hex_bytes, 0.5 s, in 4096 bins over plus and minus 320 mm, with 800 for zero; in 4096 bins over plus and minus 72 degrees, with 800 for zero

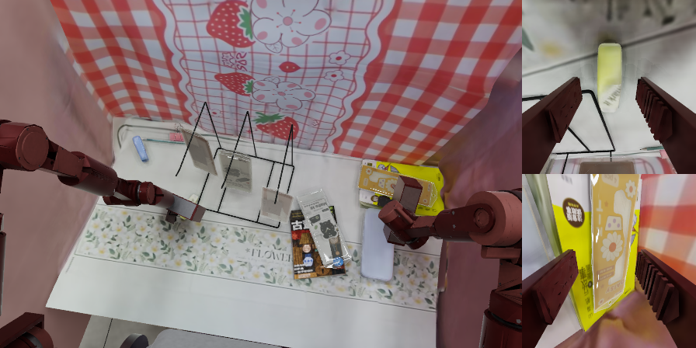R 382 1064 415, 15 76 63, 18 -65 74, 47. L -223 1114 401, 11 97 24, -91 0 42, 48. Camera 1146, 0 91 41, 100 0 0

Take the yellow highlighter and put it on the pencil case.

8008008008008008007B680480685D8008008007CF
